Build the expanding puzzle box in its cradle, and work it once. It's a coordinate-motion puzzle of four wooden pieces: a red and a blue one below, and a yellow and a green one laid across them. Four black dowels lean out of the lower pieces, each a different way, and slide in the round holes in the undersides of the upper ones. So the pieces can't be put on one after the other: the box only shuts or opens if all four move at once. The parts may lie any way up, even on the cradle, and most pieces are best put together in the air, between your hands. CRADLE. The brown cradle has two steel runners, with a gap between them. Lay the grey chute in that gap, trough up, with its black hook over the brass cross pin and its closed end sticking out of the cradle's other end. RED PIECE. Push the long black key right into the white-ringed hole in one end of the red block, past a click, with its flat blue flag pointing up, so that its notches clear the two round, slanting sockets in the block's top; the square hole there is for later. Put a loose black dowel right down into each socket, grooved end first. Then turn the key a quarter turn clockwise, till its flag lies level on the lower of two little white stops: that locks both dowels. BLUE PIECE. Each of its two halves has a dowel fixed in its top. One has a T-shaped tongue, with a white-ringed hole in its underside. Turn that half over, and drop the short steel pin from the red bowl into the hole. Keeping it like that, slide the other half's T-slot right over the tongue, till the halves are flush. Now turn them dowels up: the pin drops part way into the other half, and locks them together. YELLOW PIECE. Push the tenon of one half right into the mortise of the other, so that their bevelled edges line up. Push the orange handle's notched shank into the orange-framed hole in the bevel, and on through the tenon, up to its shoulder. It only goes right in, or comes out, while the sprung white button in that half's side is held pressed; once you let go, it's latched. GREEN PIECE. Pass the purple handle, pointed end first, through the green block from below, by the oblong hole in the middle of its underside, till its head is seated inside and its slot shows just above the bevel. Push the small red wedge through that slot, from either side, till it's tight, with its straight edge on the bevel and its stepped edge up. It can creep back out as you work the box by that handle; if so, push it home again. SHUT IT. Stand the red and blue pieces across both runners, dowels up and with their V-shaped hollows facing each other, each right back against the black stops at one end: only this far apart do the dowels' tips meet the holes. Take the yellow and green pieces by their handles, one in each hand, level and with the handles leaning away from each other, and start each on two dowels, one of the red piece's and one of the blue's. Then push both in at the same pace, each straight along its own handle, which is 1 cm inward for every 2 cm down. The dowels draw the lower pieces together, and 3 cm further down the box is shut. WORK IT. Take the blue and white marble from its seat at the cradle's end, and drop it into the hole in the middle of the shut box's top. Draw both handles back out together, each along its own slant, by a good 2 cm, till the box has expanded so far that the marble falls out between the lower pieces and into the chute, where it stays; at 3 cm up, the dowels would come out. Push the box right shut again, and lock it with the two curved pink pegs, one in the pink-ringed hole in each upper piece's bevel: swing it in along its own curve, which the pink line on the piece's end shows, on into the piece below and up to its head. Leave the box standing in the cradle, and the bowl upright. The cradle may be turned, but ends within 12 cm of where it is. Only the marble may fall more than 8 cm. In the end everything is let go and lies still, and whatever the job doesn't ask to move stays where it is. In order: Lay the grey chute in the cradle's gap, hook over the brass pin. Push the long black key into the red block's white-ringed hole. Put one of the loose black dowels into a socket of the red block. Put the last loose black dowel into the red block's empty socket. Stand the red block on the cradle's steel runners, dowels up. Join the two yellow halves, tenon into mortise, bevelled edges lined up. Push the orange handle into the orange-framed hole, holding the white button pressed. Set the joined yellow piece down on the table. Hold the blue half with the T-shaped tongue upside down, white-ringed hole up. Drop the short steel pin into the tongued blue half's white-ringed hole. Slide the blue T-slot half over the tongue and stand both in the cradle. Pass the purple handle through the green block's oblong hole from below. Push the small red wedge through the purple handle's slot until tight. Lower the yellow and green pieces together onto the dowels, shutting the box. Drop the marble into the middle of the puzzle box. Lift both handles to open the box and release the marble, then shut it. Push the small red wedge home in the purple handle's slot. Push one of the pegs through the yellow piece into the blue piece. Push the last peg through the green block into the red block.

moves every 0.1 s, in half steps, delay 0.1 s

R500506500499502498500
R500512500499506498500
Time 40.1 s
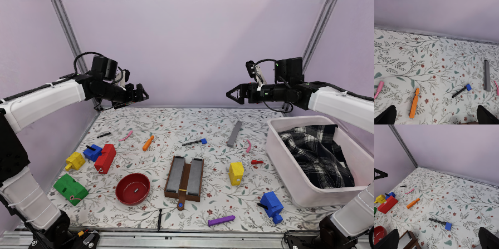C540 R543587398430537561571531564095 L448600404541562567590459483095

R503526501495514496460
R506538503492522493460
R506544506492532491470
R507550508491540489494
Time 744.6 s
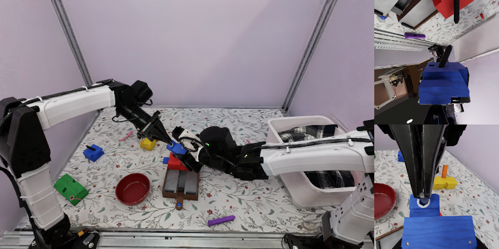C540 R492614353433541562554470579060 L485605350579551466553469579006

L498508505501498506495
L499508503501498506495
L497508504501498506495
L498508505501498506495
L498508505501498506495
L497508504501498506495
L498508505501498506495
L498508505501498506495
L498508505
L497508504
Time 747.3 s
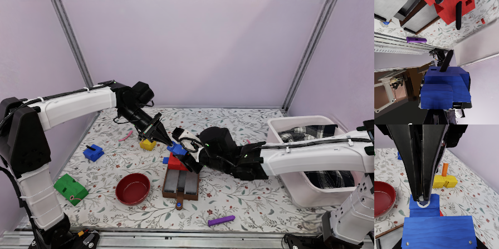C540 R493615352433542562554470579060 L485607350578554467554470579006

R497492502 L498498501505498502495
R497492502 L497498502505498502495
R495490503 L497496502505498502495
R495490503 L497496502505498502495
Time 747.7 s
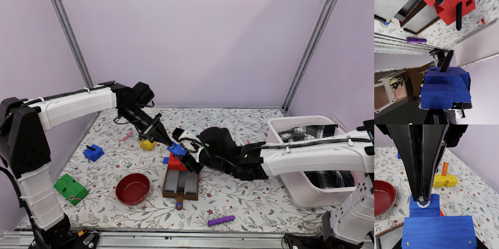C540 R493616352434543562554469579060 L485607350578554467554470579006

R495490503 L497496499
R495490503 L497496499
R495490503 L497496499
R495490503 L496496500
R494490501 L496496500
R495490503 L497496502
R497490502 L496496500
R496490500 L497496499
R496490500 L497496499
R497490502 L496496500
R495490503 L497496502
R496490500 L496496500
R496490500 L496496500
R497490502 L496496500
R497490502 L496496500
R494490501 L497496499
R494490501 L497496499
R496492500 L497496499
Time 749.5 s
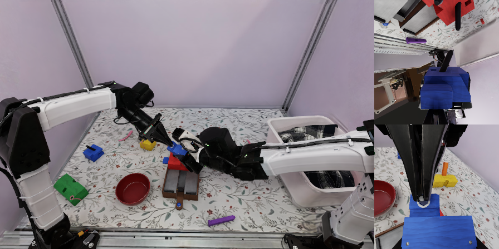C540 R493616352434543562554469579060 L485607350578554467554470579006

R496492500 L497498499
R497492502 L498498501
R497492502 L498498501
R497494502
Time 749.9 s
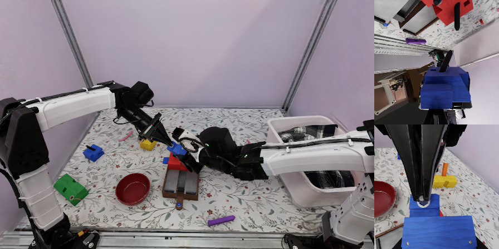C540 R493615352434542562554470579060 L485607350578554468554469578006

R497494502
R497494502
R497494502 L498500501500500500514
R496494500 L500500500500500500507
R497494502 L503498496500502500505
R496494500 L504498495
R496494500 L503498494
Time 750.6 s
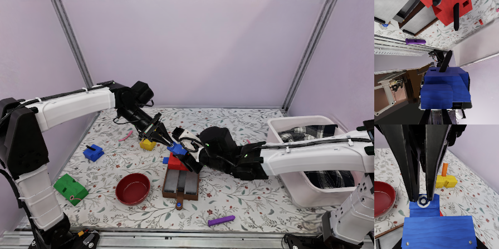C540 R493615353434542562554470579060 L485607350578554469554469578013

R496494500 L503498494
R496494500 L502498495
R496494500 L502498495
R496494500 L503498494
R497494499 L503498494
R497494499 L502498495
R497494499 L502498495
R497494499 L502498495
R497494499 L502498495
R497494499 L502498495
R497494499 L502498495
R498494501 L503498496
R498496501 L503498496
R498496501 L503498496
R498496501 L501498497
R498496501
R497496499
R498496501
R498496501
R497496499
R497496499
R498496501
R498496501
R498496501
R498496501
L499494503
L496492505
L486482508500498500508
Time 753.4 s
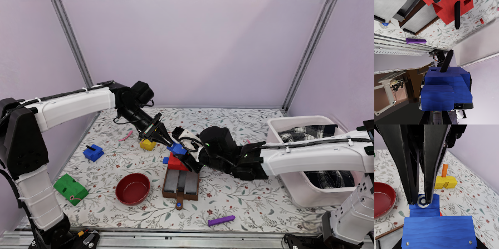C540 R493615353433541562554470579060 L485606349578554468554469578013

L478476510500498500508
R502506499 L459472516501498502526
R505512497 L442468523502496503520
R508518498498502492490 L424478531503496510540
